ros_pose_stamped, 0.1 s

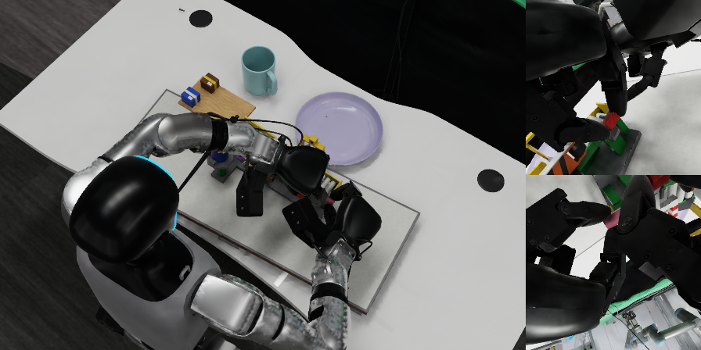R 355 -129 119, 37 63 -68, 89 -3 46, 10, tips -8 76 129, -6 96 127, -48 45 62. L 331 -78 135, 25 0 -97, 4 100 1, 17, tips 6 -77 129, 8 -97 128, -40 -46 63. Camera -286 -384 1383, 42 27 -86, 55 -84 0
right_pose: {position: {x: 0.3548, y: -0.1292, z: 0.1193}, orientation: {x: -0.600, y: -0.692, z: -0.395, w: 0.073}}
right_gripper: {position: 0.0099}
right_thumb: {thumb_x: -0.0082, thumb_y: 0.0758, thumb_z: 0.1288}
right_index: {index_x: -0.0059, index_y: 0.0956, index_z: 0.1266}
right_middle: {middle_x: -0.0477, middle_y: 0.0453, middle_z: 0.0625}
left_pose: {position: {x: 0.3315, y: -0.0776, z: 0.1350}, orientation: {x: 0.020, y: 0.992, z: 0.002, w: 0.126}}
left_gripper: {position: 0.0166}
left_thumb: {thumb_x: 0.0060, thumb_y: -0.0772, thumb_z: 0.1292}
left_index: {index_x: 0.0077, index_y: -0.0968, index_z: 0.1283}
left_middle: {middle_x: -0.0400, middle_y: -0.0461, middle_z: 0.0630}

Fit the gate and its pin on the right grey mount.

right_pose: {position: {x: 0.3553, y: -0.1271, z: 0.1193}, orientation: {x: -0.600, y: -0.692, z: -0.395, w: 0.075}}
right_gripper: {position: 0.0000}
right_thumb: {thumb_x: -0.0082, thumb_y: 0.0759, thumb_z: 0.1287}
right_index: {index_x: -0.0060, index_y: 0.0960, index_z: 0.1268}
left_pose: {position: {x: 0.3315, y: -0.0777, z: 0.1350}, orientation: {x: 0.020, y: 0.992, z: 0.002, w: 0.126}}
left_gripper: {position: 0.0000}
left_thumb: {thumb_x: 0.0059, thumb_y: -0.0772, thumb_z: 0.1292}
left_index: {index_x: 0.0076, index_y: -0.0972, index_z: 0.1284}
